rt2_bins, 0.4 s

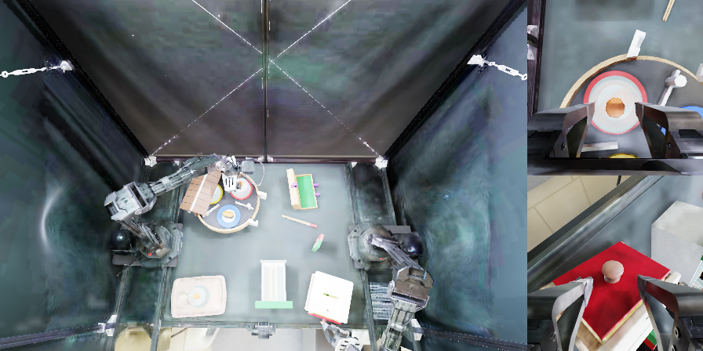R -309 -243 77, 51 54 -67, 19 68 70, 43. L 240 112 172, 4 -35 -94, -100 -8 -1, 44. Camera -221 -1 1245, 42 1 -91, 1 -100 0

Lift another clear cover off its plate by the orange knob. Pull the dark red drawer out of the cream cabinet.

0 135 136 120 128 128 128 83 128 128 126 128 127 128 219
